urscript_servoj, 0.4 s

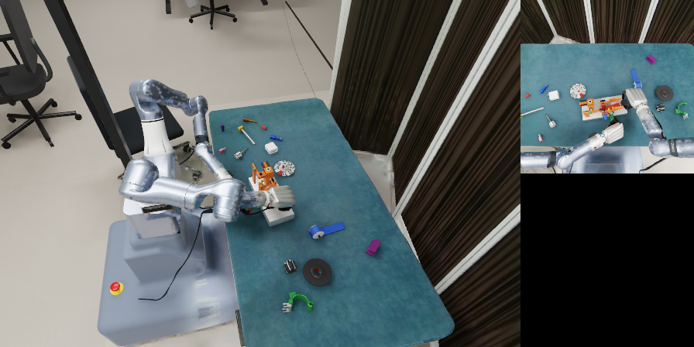R joints 66 -77 9 -109 -16 64 -32, 426 -104 137, -11 64 -76, 98 18 0, 29, tips -21 97 107, -39 122 133, -34 78 77, -48 82 64, -65 80 58. L joints -45 -110 -20 -92 67 29 111, 320 -50 48, 46 6 -88, 15 -99 1, 15, tips -6 102 110, 12 113 144, 13 82 71, 32 78 72, 49 80 66. Camera 225 -829 1142, 12 65 -75, 98 -19 -1
servoj([1.1570, -1.3388, 0.1493, -1.9072, -0.2720, 1.1240, -0.5505]) # right
rq_move(184) # right
set_thumb([-0.021, 0.097, 0.107]) # right
set_index([-0.039, 0.122, 0.133]) # right
set_middle([-0.034, 0.078, 0.077]) # right
set_ring([-0.048, 0.082, 0.064]) # right
set_little([-0.065, 0.080, 0.058]) # right
servoj([-0.7869, -1.9221, -0.3550, -1.6108, 1.1610, 0.5103, 1.9324]) # left
rq_move(219) # left
set_thumb([-0.006, 0.102, 0.110]) # left
set_index([0.012, 0.113, 0.144]) # left
set_middle([0.013, 0.082, 0.071]) # left
set_ring([0.032, 0.078, 0.072]) # left
set_little([0.049, 0.080, 0.066]) # left

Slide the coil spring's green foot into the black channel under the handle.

rq_move(197) # right
set_thumb([-0.021, 0.097, 0.108]) # right
servoj([-0.8091, -1.9108, -0.3526, -1.5970, 1.1652, 0.5125, 1.9078]) # left
rq_move(255) # left
